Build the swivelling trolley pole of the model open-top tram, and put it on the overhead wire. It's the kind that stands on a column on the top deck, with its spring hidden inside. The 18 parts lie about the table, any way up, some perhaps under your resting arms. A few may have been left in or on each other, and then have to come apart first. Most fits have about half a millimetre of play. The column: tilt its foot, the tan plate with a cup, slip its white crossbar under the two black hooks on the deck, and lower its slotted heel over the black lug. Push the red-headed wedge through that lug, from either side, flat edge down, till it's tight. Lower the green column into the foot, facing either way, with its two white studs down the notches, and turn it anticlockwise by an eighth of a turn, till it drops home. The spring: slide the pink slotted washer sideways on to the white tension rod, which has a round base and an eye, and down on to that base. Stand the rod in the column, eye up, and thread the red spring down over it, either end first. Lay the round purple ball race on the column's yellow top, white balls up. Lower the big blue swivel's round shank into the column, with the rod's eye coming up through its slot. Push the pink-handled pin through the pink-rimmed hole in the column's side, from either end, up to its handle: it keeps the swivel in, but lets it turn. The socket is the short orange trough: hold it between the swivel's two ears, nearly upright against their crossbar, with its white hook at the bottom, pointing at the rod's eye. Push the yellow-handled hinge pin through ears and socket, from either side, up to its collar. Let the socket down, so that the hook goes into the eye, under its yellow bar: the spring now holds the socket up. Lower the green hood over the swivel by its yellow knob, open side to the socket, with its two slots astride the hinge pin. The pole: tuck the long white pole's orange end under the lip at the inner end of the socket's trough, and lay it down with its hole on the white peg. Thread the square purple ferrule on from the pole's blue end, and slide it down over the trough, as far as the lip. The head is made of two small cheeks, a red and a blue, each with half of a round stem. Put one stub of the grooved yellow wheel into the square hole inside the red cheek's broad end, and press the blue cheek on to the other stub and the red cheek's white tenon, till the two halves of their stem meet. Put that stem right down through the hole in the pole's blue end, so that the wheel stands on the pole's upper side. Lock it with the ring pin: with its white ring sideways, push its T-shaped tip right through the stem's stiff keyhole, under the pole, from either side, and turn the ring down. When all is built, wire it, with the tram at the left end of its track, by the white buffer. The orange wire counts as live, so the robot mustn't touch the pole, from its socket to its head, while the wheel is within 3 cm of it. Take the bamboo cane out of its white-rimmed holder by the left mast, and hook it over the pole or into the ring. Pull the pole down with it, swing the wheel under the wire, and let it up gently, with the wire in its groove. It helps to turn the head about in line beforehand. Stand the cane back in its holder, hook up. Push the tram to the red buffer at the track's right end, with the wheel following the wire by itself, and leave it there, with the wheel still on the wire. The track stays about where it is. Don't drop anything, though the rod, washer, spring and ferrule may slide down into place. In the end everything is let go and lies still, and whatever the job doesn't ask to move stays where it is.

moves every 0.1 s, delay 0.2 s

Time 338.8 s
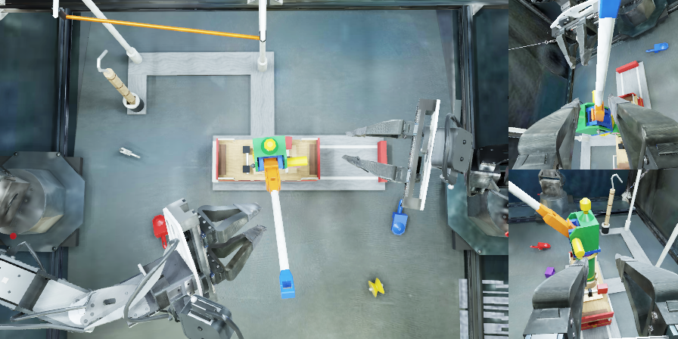C585 R529649274405524521520494598026 L497636245584538539507564423026

R552469519486524496500 L482575508489512509506
R555470514484522496500 L477578504490511511508
R557471509485519495500 L474578503489510512505
R552475504487515496500 L470577502488508514506
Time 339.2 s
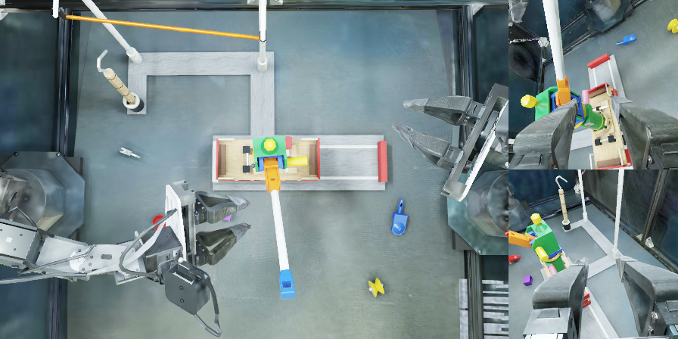C585 R546638282417532546550505586026 L492655247586546521492554416032

R547478502489513496500 L467577503487507515500
R527486500494507497500 L464576501485506515500
R511492500498503499500 L461577501483505517500
R501496500 L462572499475502517500
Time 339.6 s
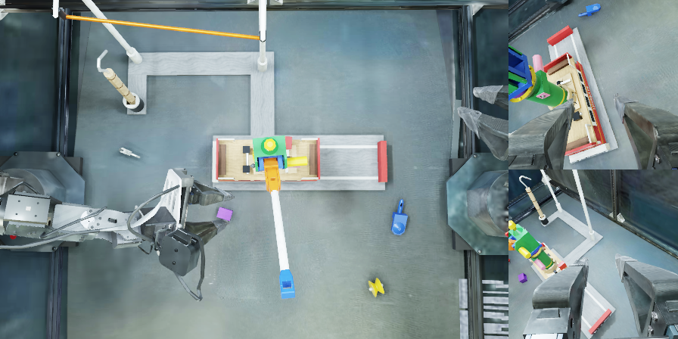C585 R564631284429544555566514574026 L483678248581559505476539411038

R499496500 L463567497469500517500
R498497501 L479553496477499512500
R498496501 L495540493487500507500
R498497501 L500525491494500504500
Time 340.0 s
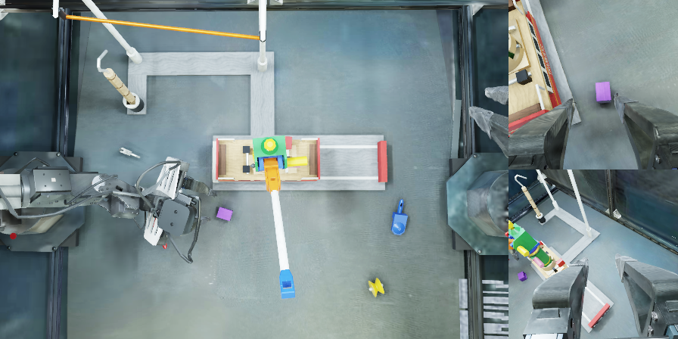C585 R566630284430545555567515572026 L473699249571569485471509405038

R499499501 L498515493496499503500
L498507495
L497506494
L497506495
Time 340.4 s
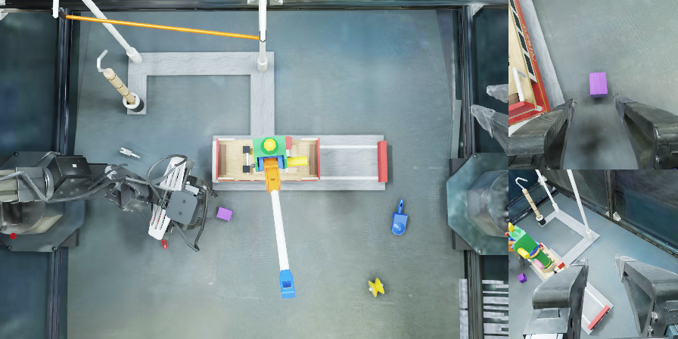C585 R566629284430544556567515573026 L473706248568570480471501404038

L497506495
L497505496
L497504497
L497503498
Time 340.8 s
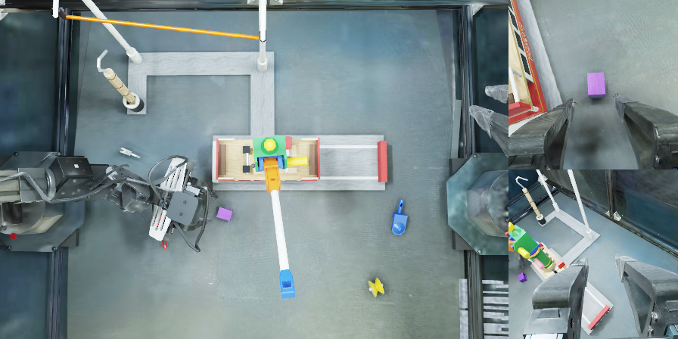C585 R566629284430545556567515573026 L473707248568571480471500404038

L498501500
L498501500
L498501500
L498501501
